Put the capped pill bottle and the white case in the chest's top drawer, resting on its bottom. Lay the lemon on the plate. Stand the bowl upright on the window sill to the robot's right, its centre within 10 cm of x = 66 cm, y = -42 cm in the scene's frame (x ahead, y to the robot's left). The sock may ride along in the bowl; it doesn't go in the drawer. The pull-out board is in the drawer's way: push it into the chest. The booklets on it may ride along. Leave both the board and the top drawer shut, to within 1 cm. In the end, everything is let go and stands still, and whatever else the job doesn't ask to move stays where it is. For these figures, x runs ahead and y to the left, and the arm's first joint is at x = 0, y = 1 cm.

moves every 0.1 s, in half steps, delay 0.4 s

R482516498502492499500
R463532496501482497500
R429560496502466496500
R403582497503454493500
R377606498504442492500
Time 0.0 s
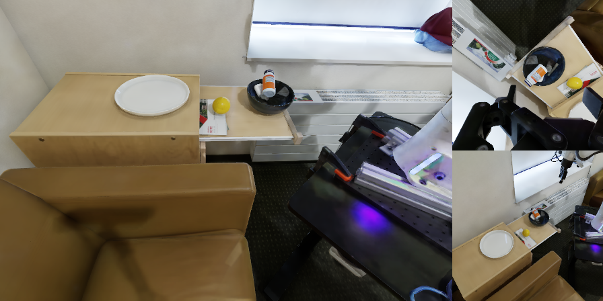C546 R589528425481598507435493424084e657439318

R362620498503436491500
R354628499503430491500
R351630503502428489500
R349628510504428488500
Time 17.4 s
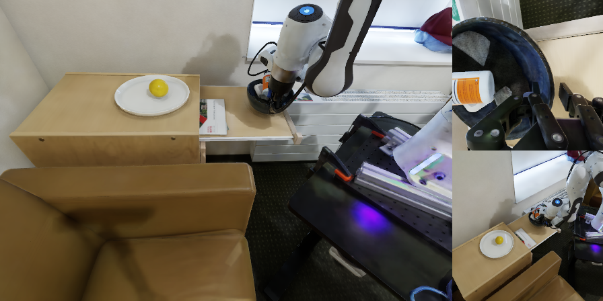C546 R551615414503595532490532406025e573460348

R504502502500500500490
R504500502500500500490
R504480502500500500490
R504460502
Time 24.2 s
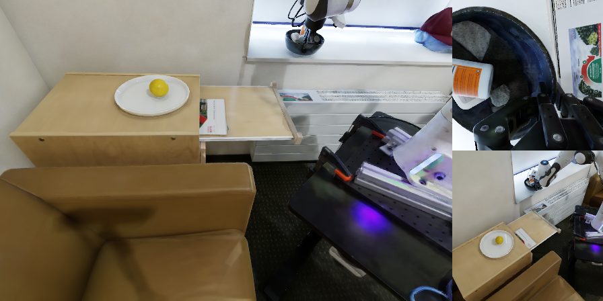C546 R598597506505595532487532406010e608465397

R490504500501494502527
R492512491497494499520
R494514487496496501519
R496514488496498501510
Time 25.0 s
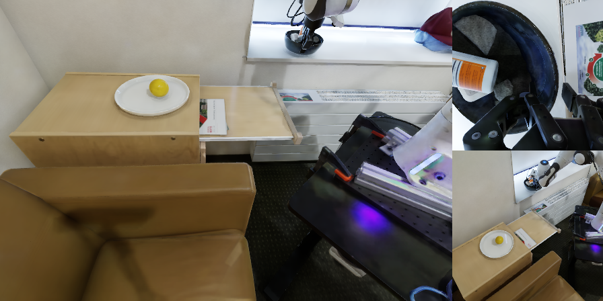C546 R597596509504594534489534407036e608466398

R502498496
R501498497
R501498497
R501498497
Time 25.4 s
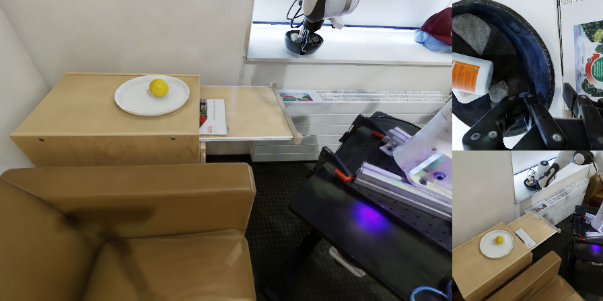C546 R597598508503594533490533406038e609466398

R499498496
R501498497
R501498497
R501498497
R501496497
R499476491
R499456484
R498426472
R496404459
R494418436497498499500
R495440419494496499500
R495492387490492500500
R492534366487490502500
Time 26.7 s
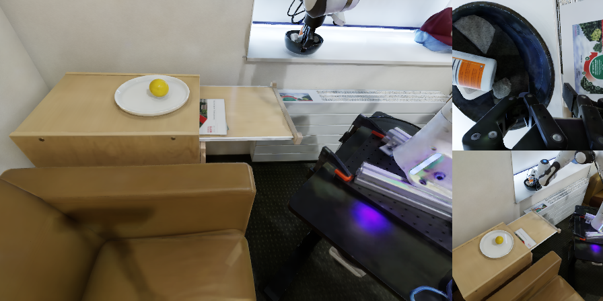C546 R596593507503595532489532406038e609463396

R489566344483488504500
R484580336483486507500
R481582333485486510500
R482580334485486510500
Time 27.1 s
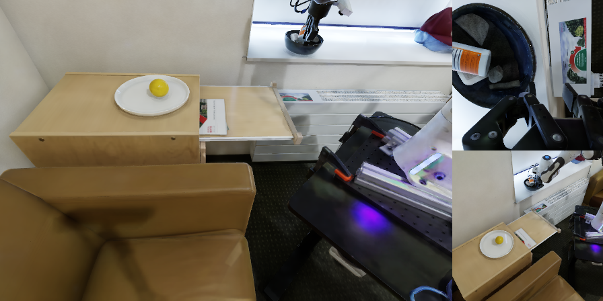C546 R594585497501596529490529405038e611455388

R485576338488486511500
R486574339488486511500
R485574342488486511500
R485576345487488509500
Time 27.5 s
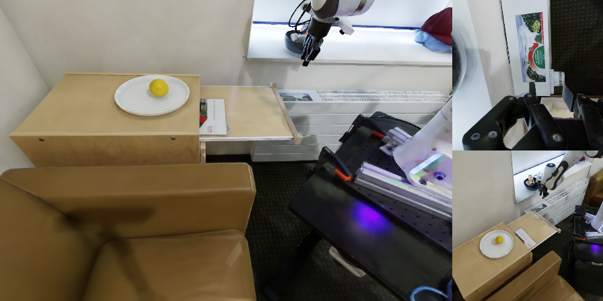C546 R591599472497599517496517401038e613452386

R483580363489490508500
R479582378489490508500
R471584416495494506500
R465584449497496507500
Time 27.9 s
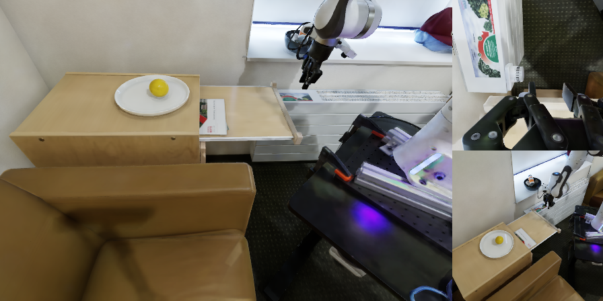C546 R587611446491599506503506400038e616453387

R452570480
R443556498
R438538512
R434524517506502501500
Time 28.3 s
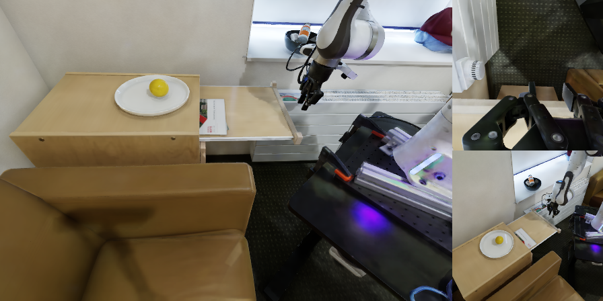C546 R584621427488599498508499400038e616457392

R428516516506504501500
R423512512506506501500
R399510509505506504500
R371510507503506505500
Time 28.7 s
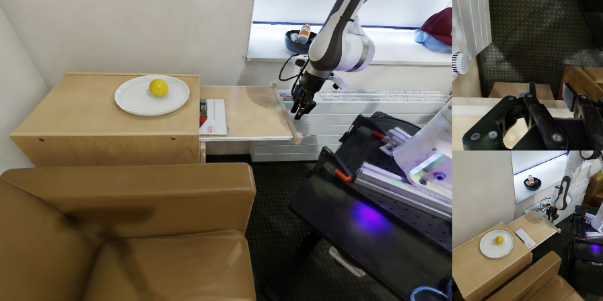C546 R579628423486599496510497401038e613462397

R347510504503506508500
R333510504503506508500
R324510503501506509500
R324510503501504509500
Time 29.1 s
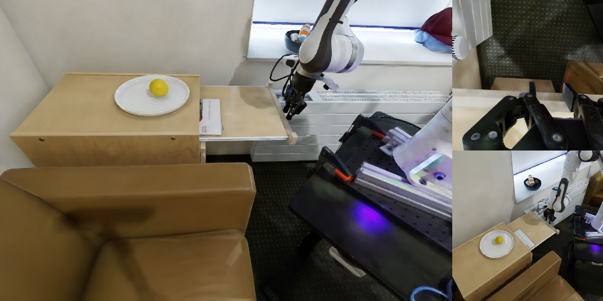C546 R568628422486599497510498401038e606464395

R325510504501504509500
R328512505501506509500
R331514505501506509500
R333516504503506508500
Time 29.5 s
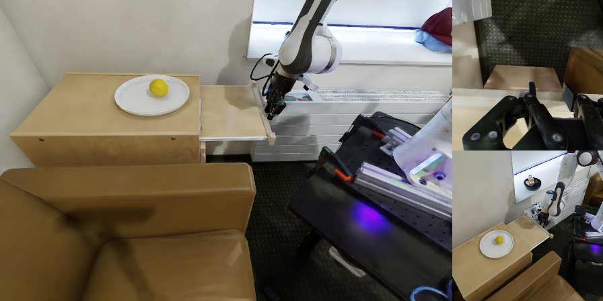C546 R549628421483598497510499401038e597467392

R338516505503506508500
R344516506502506506500
R364516507502506506500
R382516509502506506500
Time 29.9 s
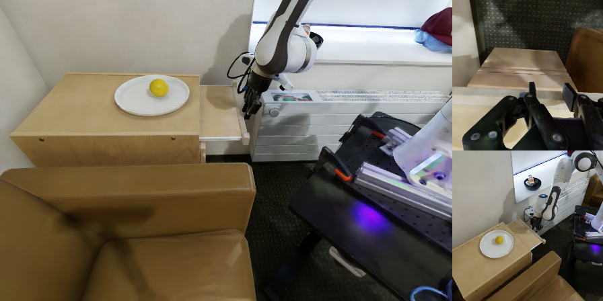C546 R527628419479598497510499401038e588471389

R408516511502506503500
R427518514
R441518514
R447518515503506501500
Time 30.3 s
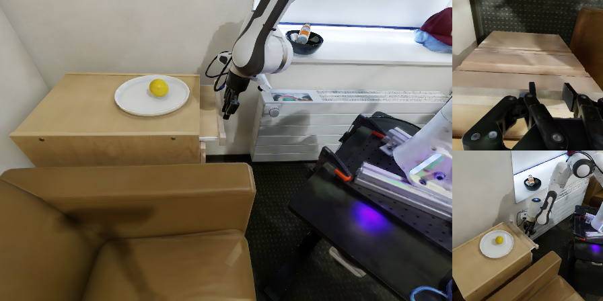C546 R507628418476597496510499401038e580475385

R450518513503506501500
R453518513503504501500
R460518513504504499500
R470518513504504499500
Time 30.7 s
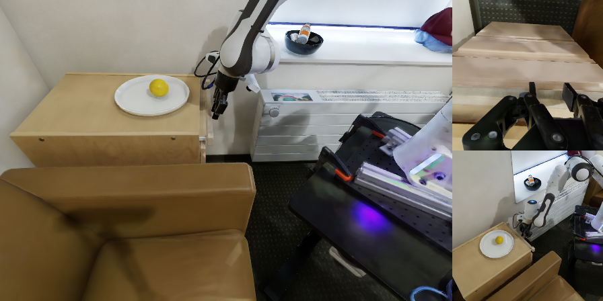C546 R499628417475597496510498401038e576478384

R478518513504506499500
R482516513504506499500
R482516513503506501500
R482516513503506501500
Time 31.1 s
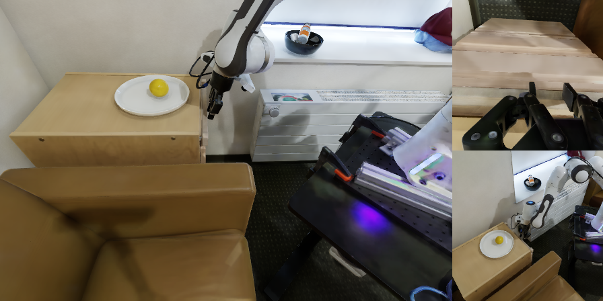C546 R495628417474597496510498401038e575480383

R482514510
R483510507
R483504504
R484498501
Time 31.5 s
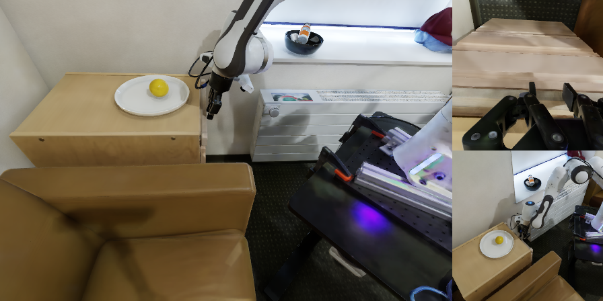C546 R494629417475597496509499400038e574481383

R483494500
R483494500
R483494500
R483494500
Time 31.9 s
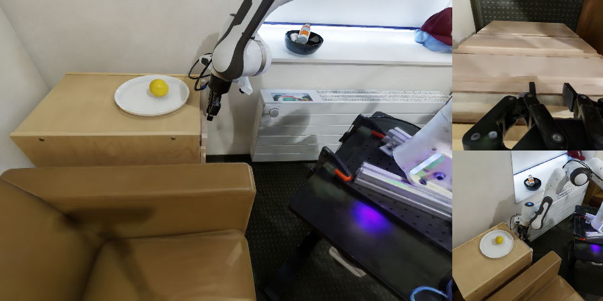C546 R494631419476597497508499400038e573483382

R483494500
R483494500
R483494500
R483494500
R503492501
R521492502
R540496487505506504505
R558500472505512504505
R568510426508526504518
R575516384508538502513
R578520353512548499526
R578520339515552497517
R576514357517548496524
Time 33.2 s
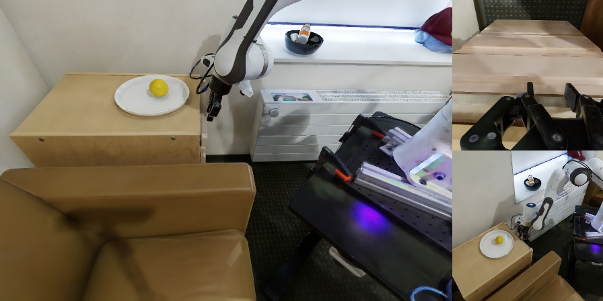C546 R495631418473596501504502400044e571483381

R574510383517544496517
R554506426515536497512
R533504463512528496500
R509500499507518495500
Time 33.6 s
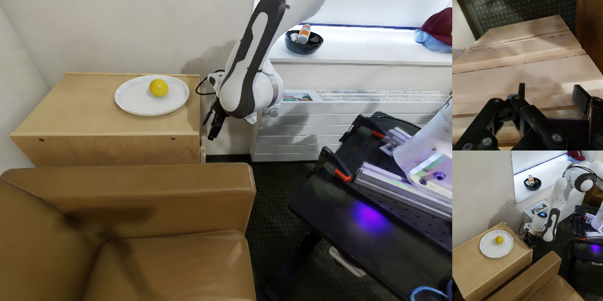C546 R498636400471595510484505401063e565483371

R491500518505510497500
R491502528501506494500
R499506530500506493500
R514506527499504491500
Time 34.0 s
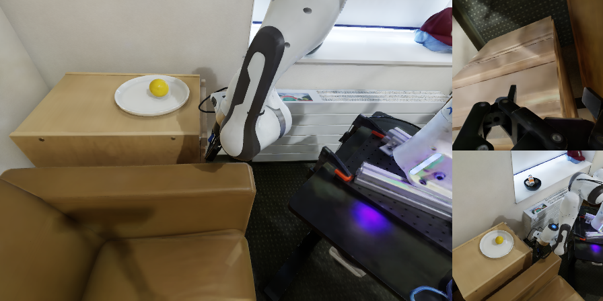C546 R499638379473594522465511407083e557485347

R528506522499504491500
R537506518499504491500
R541506518499504491500
R543504516499504491500
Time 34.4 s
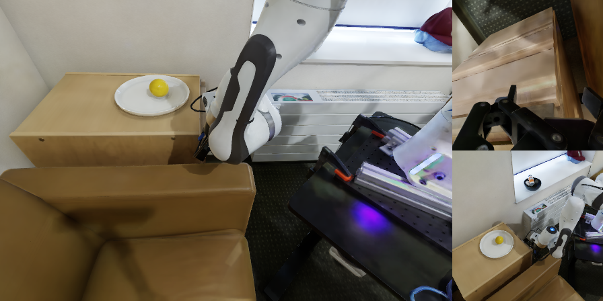C546 R492638380473593524462513408083e555488340

R543504516497504492500
R540504516497502492500
R540504516498502494500
R539504514498500494500
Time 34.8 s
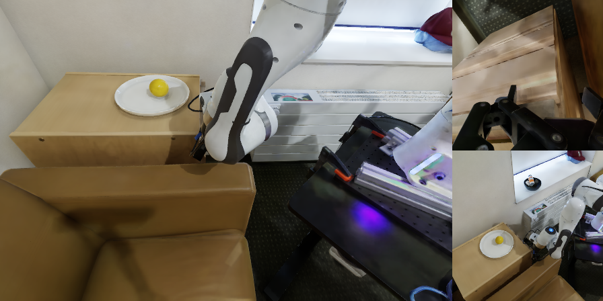C546 R491638380473593524462513408083e555489338

R539504514498500494500
R539504514498500494500
R536504514498500494500
R535504512498500494500
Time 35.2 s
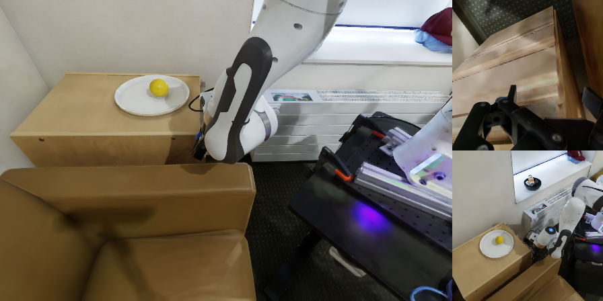C546 R491638381474593524461513409083e555488338

R535504512498500494500
R531502510498500494500
R523500506
R510494498
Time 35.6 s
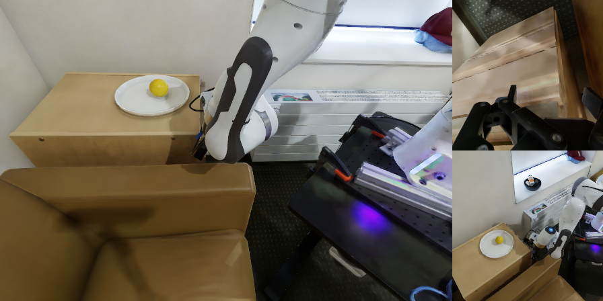C546 R492638381474593525461513409083e555488338

R500492493
R496490491
R497490492
R499490496
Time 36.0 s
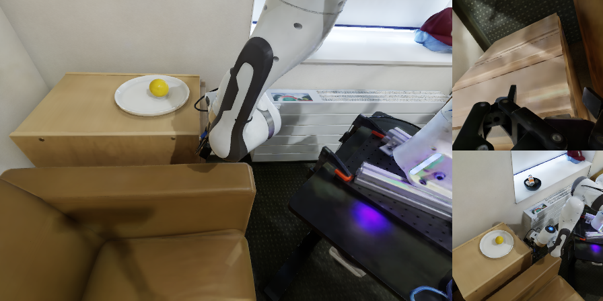C546 R496640383477594525460514409083e555488340

R501494497
hold
hold
hold
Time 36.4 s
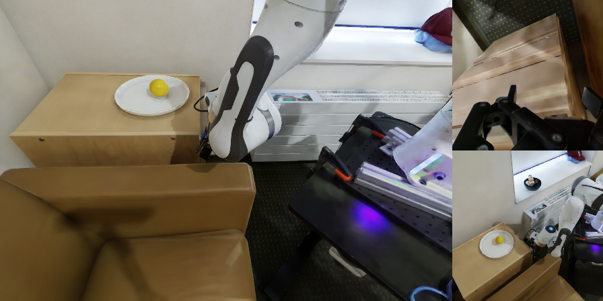C546 R496639383476594524461514409083e555488340

hold
hold
hold
R497502514
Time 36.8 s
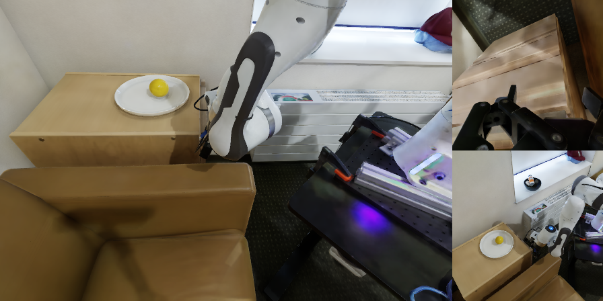C546 R496639382477594524461513409083e556487340

R497502524
R495502535
R494502543
R490502546
R485502545
R489502547
R493502556
R506500557
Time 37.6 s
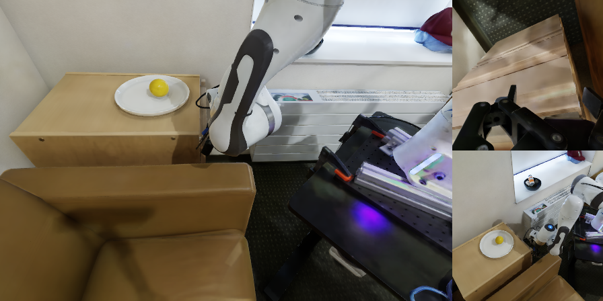C546 R497639386477594524461513409083e556487342

R518500558505502504500
R533500558507502503500
R547498560508502502500
R577498561509502496500
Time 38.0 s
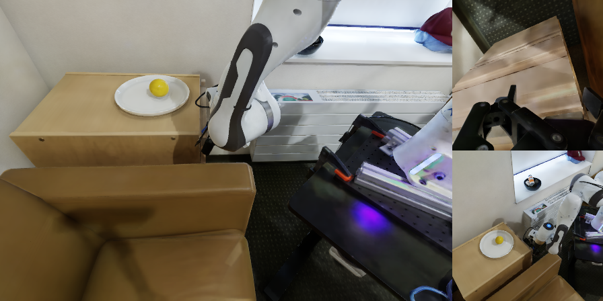C546 R497639386478595521462512408084e556486345

R601496564509502492500
R626496566506502488500
R643496566505502487500
R653496566504502485500
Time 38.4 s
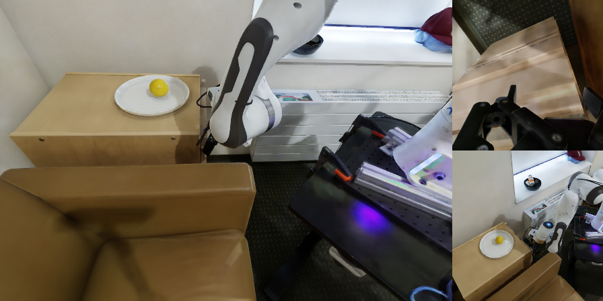C546 R499639386477595519462509408084e557485349

R657494569506502484500
R656494567506504484500
R652494568507504485500
R643494566508504487500
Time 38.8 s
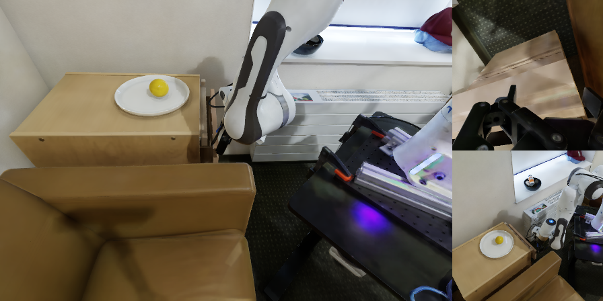C546 R511639387481597517463509407084e560481354

R634494567506502488500
R609494556507502493500
R586494543508502494500
R553494517509502499500
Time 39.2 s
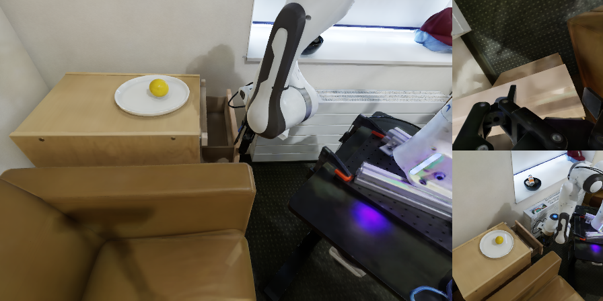C546 R531639389490599514464509407084e564477360

R529494492510502500500
R511494480509502503500
R501496470507502503500
R494496477505504504500
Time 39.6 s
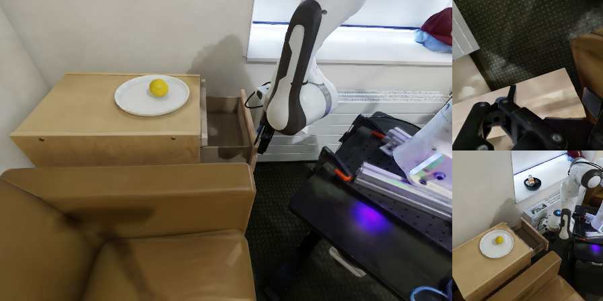C546 R546639390496599512465510407084e567474365

R492496489505506504500
R492496498506506505500
R492496506506506505500
R492496506505506504500
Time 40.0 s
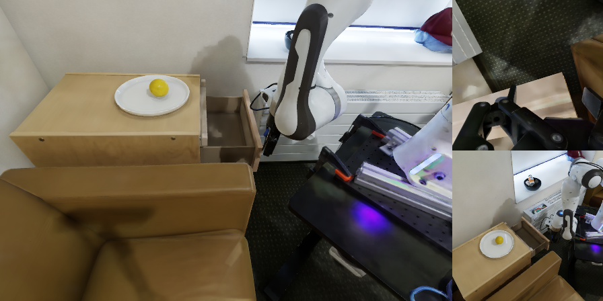C546 R549638387497599514467512407083e567474364

R491496504505506504500
R492498503505506504500
R494498502
hold
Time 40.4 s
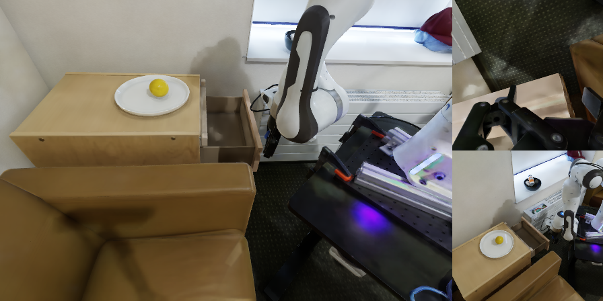C546 R549638386497599515467513407083e567474363

R501504502
R502504503
R503504505
R502504503
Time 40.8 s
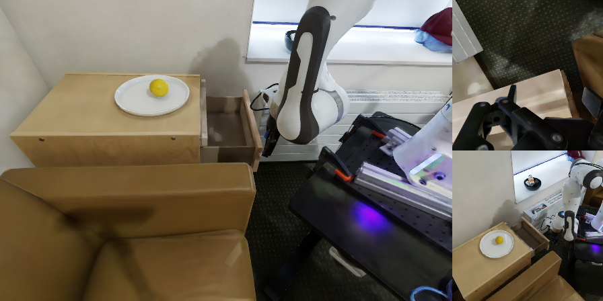C546 R548637386495599517464514408083e566474362

R501504502
R500504500
hold
hold
